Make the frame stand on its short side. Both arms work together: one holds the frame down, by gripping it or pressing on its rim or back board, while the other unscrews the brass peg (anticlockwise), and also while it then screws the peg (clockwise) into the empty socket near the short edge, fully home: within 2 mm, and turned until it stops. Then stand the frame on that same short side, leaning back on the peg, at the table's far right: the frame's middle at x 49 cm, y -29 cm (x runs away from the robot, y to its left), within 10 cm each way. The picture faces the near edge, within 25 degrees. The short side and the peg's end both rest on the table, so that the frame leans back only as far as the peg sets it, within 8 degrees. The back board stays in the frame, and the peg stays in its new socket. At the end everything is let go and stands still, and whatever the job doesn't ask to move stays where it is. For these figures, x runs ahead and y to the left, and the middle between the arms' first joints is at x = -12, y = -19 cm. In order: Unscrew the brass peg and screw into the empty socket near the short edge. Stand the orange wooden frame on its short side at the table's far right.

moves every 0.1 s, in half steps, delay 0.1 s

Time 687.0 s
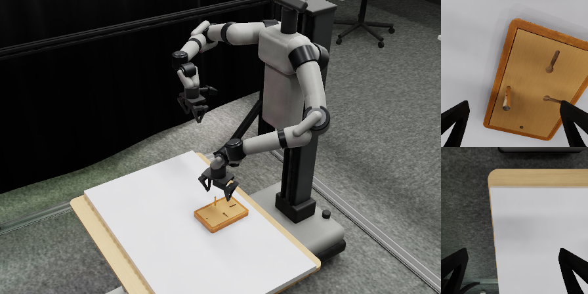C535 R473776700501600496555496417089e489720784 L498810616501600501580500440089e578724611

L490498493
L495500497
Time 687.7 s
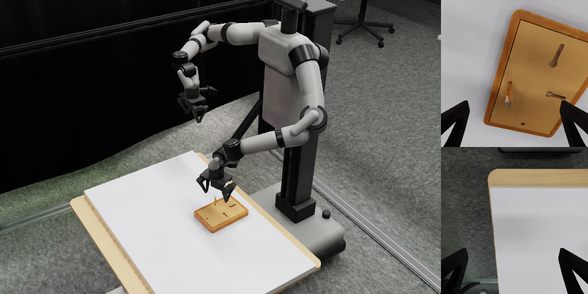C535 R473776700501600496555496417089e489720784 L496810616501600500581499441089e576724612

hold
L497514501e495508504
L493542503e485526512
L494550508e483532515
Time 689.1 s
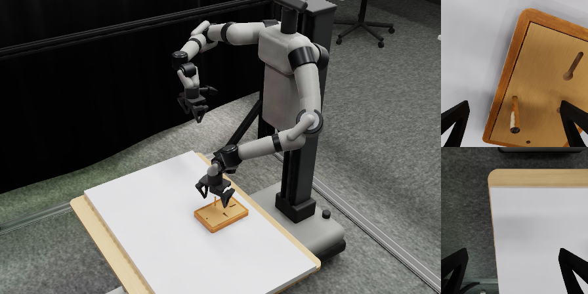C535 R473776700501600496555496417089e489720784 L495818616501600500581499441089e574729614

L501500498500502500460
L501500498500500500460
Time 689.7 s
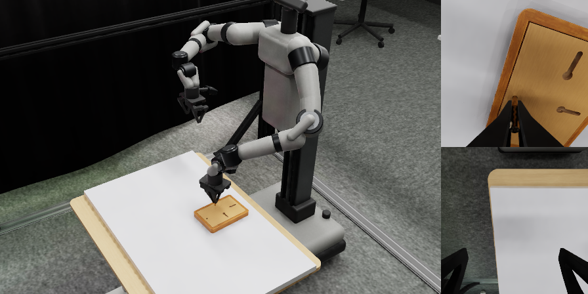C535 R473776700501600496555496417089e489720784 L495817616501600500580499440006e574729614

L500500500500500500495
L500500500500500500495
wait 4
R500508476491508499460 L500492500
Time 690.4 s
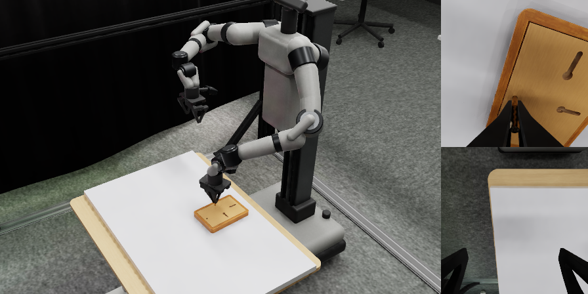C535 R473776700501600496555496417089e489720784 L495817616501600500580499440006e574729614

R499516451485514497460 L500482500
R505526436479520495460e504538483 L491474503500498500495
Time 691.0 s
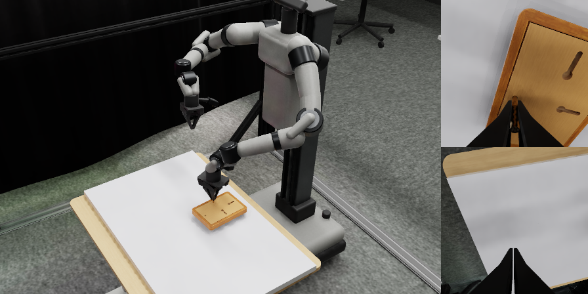C535 R472781686501598480541481411000e491730781 L493814617501600500582499442006e573727613

R521522454482514495500e519536493 L462494518500492500495
R526522457482514495500e522534496 L461492515500492500495
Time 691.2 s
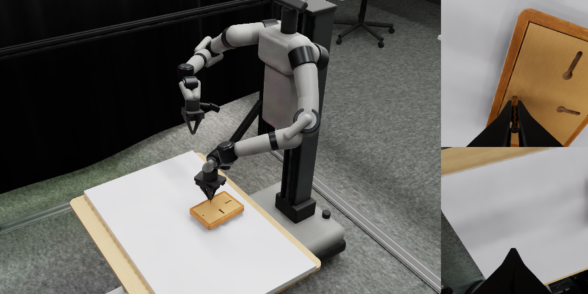C535 R474784680501596472534474410000e493735780 L490814618501600500583499445006e571729614

R527528453479520498500 L456494511500488500495
R529524464484516494500 L463494511499490502495
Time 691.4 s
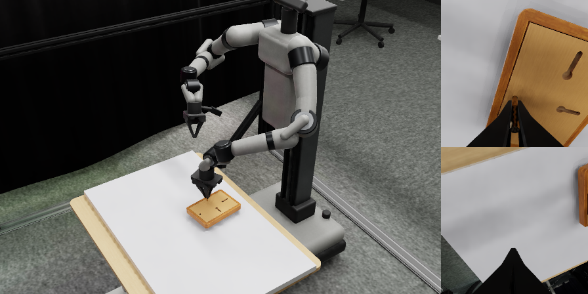C535 R475786676499594466529468410000e495738779 L487814619501600500585499448006e569730615

R541526465484514492500 L463492519499492502495
R536526454478520497500 L462494520500490500495
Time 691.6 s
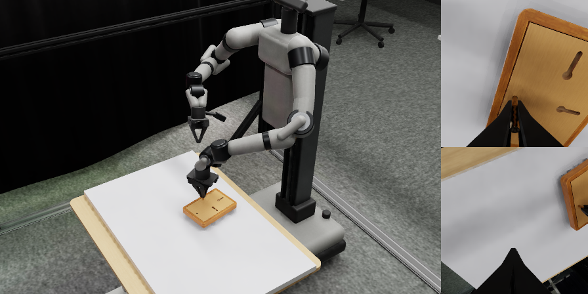C535 R478789673499592461523463410000e500744779 L483814621501600500587499451006e566731617

R539526464482514495500 L468496519500492500495
R544528467482514490500 L467496521500490500495
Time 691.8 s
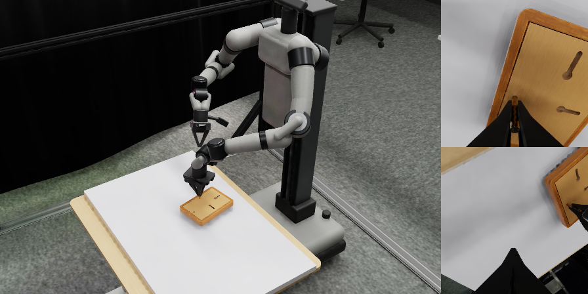C535 R482792668497589455517456412000e505749778 L480814623500600500589500454006e564732618

R535528456479520495500 L467498524498486499495
R536524464483514493500 L473498523500490500495
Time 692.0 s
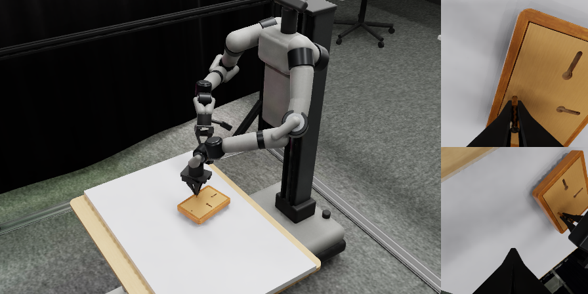C535 R484794665495586450512451414000e510753777 L477814624501600500591499458006e562733619

R541526465483514493500e547528491 L475496529500492500495
R531528458478522497500e555530486 L474500531498486499495
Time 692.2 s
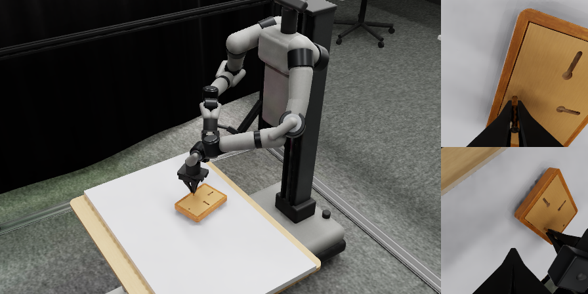C535 R489796661494583444507445417000e516758775 L474814627500600500592500461006e560734621

R538528468483514493500 L481500528499490497495
R532532466484516494500 L481502535501492498495
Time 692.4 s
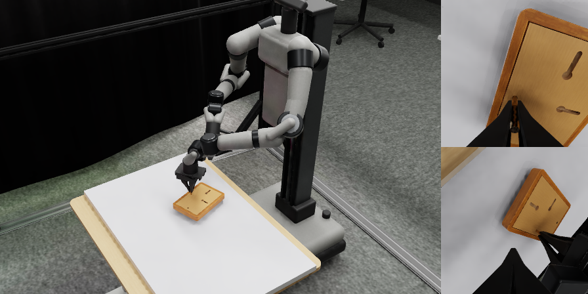C535 R492799657492579439500439421000e520760774 L472814629500600500594500465006e559735622

R522532452479522498500 L478508536501488498495
R531528461483514493500 L484508530501492498495e479500513
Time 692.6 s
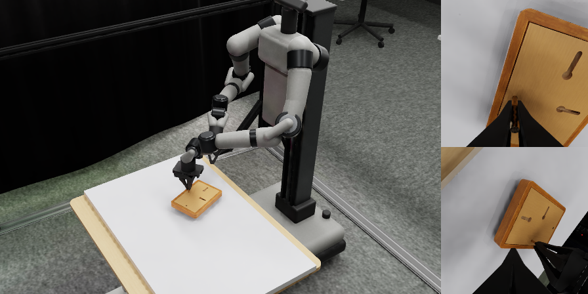C535 R492801655488576437498436423000e524762773 L470814631500600500595500468006e558736623

R513530463486512493500 L493512522e484496509
R486532449484518499500 L493514507
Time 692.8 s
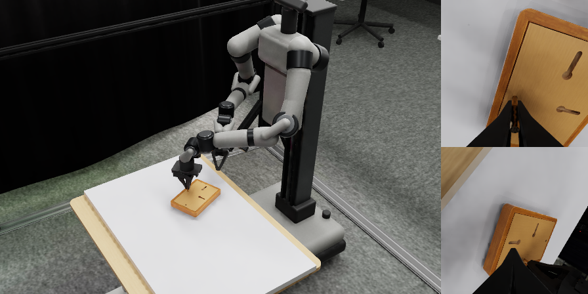C535 R497806650487572432490430429000e531766769 L469816635501600500596499470006e556737625

R487534448484518499500 L491512503499496502495
R485526451487512498500e501514455 L491504506
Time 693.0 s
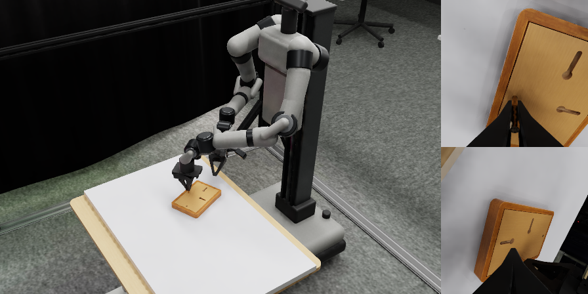C535 R495810645482568429486427433000e533768764 L469817635502600500596498471006e555737626

R469524457492510502500e489510456 L495502504
R473512472496504502500 L497500505
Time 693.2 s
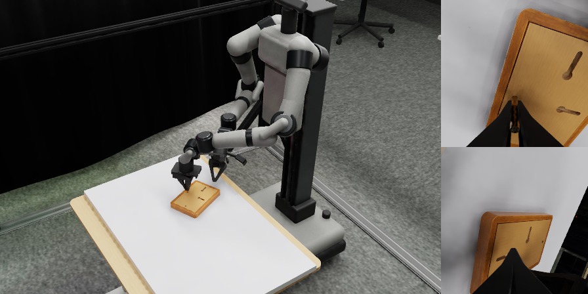C535 R494813641480566427482425437000e533769760 L468817635501600500596499472006e554737626

R485512480 L498500503
R492528487 L498500503
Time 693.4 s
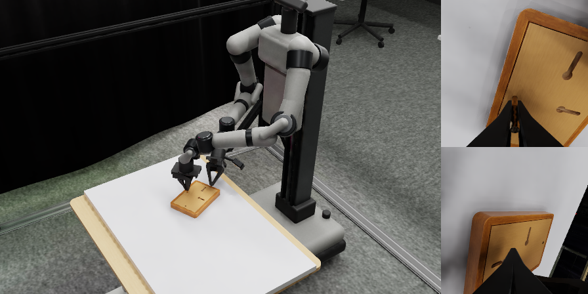C535 R491815638479565427482424438000e532770757 L468817635501600500596499472006e554737626

R497536491 L498502503
R497514493 L498502503
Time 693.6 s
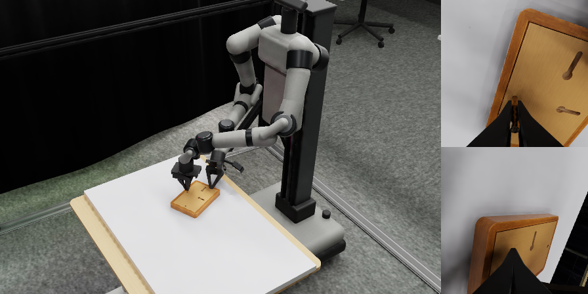C535 R492819637480565427481424438000e532770756 L468817635501600500596499472006e554737626

R497506498
R498512503 Le495490497
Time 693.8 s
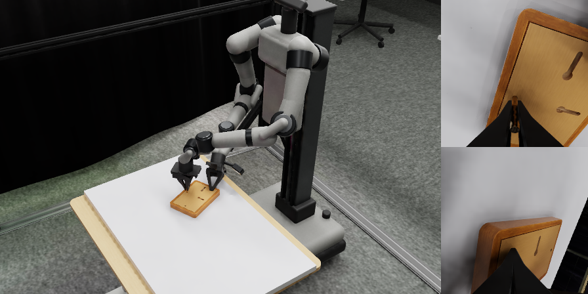C535 R492820637480565427481424438000e532770755 L468817635501600500596499472006e554737626

R501518506 Le495490497
R501516506
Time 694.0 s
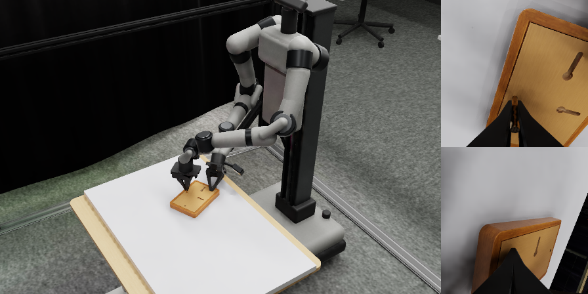C535 R491820637479563426482423439000e532770755 L468817635501600499596499472006e554737626

R502518508
R503520509
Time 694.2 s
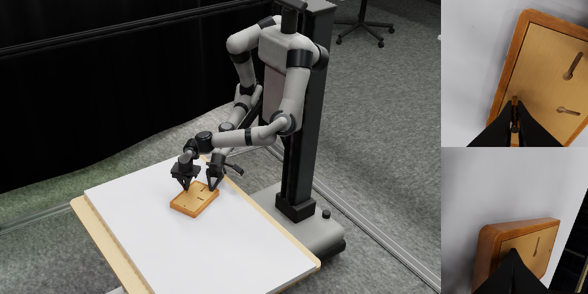C535 R491820636479563425482422440000e532770755 L467817635501600499596499472006e554736626

R502524511
R504526512
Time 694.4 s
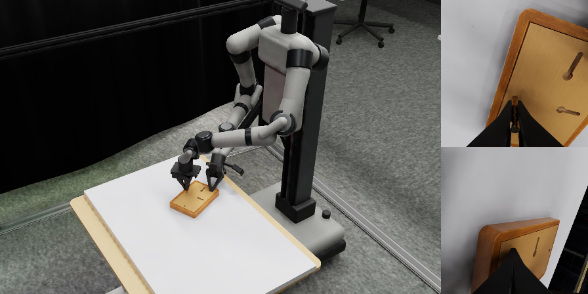C535 R491820636479562425482422441000e532770754 L467817635500600499596499472006e554736626

R504528515
R506532516
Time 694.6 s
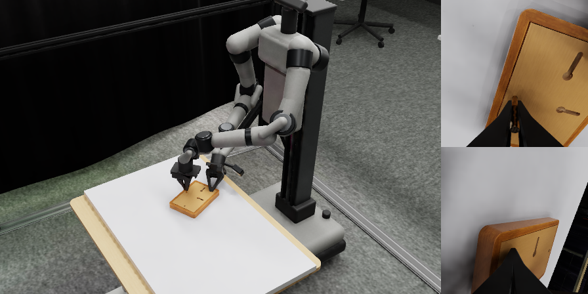C535 R491820636479562424482421441000e532770754 L467817635500600499596499472006e554736626

R506532516506500499500
R505532518507500500500
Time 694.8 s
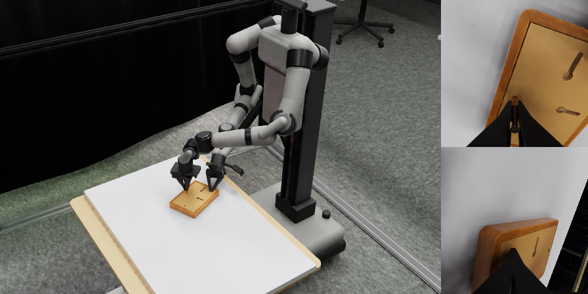C535 R491820636478561423483420442000e532770754 L467817635500600499596499472006e554736626

R507532519508500498500
R505532518508500498500
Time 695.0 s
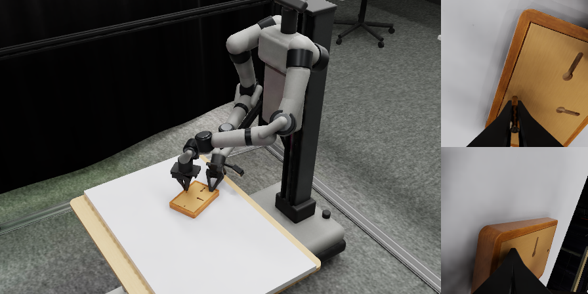C535 R491820636478560423483420442000e532770754 L467817635500600499596499472006e554736626

R505530518508500498500
R505530518509500497500
R507530519509500497500
R505532518508500498500
R505532518508500498500 L501500503500466500495
R505530518509500497500 L501498503500430500495
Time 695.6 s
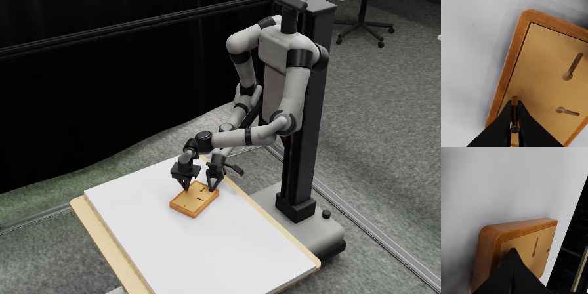C535 R491820636478560423483420442000e532770754 L467817635500600499597499477006e554737626

R507530519509500497500 L501498503500406500495
R507532519509500497500 L503498499501396498495
